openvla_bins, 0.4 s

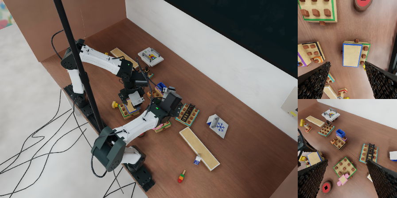R 89 26 1070, 12 -22 97, 97 22 -7, 91. L -88 7 1175, 7 58 81, -87 43 -23, 81. Camera 1070, 0 -59 -81

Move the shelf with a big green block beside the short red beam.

128 128 128 128 128 128 255 127 130 130 128 128 130 229
